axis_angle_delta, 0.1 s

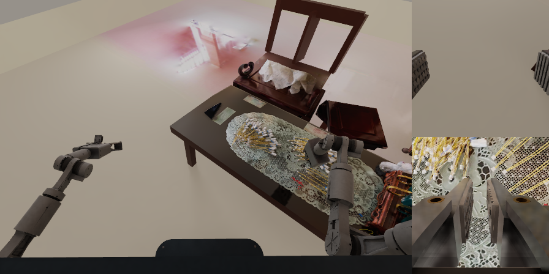R 531 -460 129, 34 -28 -90, -93 -21 -29, 11. L 600 452 177, 72 3 -69, 1 -100 -2, 81. Base. Camera 64 2 912, 61 1 -79, 0 -100 -1

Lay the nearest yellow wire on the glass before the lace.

right position: -2.4 -0.7 -2.8; rotation: 0.41 0.16 -0.90 22.5; gripper: 1.4
left position: 0.0 0.0 0.0; rotation: 0.67 0.13 -0.74 0.1
base: 0.0 0.0 0.0
